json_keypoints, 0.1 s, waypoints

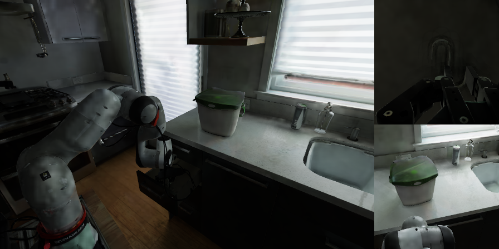R 506 147 -299, -2 1 -100, -91 42 2, 25. Camera 23 -579 557, 61 66 -45, 73 -69 -2
{"arm": {"points": [508.7, 146.2, -178.9, 526.3, 137.5, -299.4, 485.8, 156.2, -298.4]}}

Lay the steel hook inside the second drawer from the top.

{"arm": {"points": [509.4, 148.4, -182.2, 537.1, 136.5, -302.1, 482.1, 160.4, -302.2]}}
